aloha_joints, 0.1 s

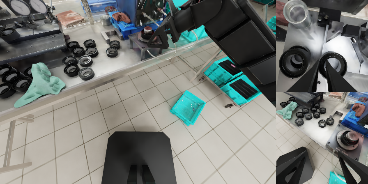R joints -63 34 53 -107 -74 3 67, 567 -38 151, 32 67 -67, 91 -42 0, 85. L joints 90 -63 -90 54 90 29 -65, 635 646 119, 34 26 -90, 62 -78 0, 18. Torso joints 100. Base. Camera 219 27 343, 49 -1 -87, 1 -100 2
[1.575, -1.103, -1.568, 0.939, 1.570, 0.506, -1.135, 0.18, -1.095, 0.602, 0.931, -1.864, -1.296, 0.058, 1.167, 0.85, 0.100, 0.000, 0.000, 0.000]

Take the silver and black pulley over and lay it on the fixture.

[1.573, -1.103, -1.568, 0.937, 1.571, 0.506, -1.134, 0.38, -1.095, 0.602, 0.931, -1.864, -1.296, 0.058, 1.167, 0.86, 0.100, 0.000, 0.000, 0.000]
